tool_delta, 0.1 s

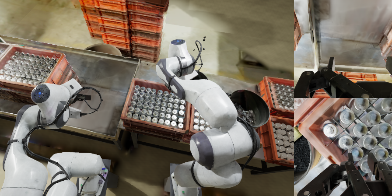R 186 866 549, 10 98 -16, -81 -1 -58, 30. L -365 804 452, 4 89 46, -100 1 7, 88. Camera 1192, 1 87 49, 100 -1 0

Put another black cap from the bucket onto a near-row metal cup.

R510468493503490483499
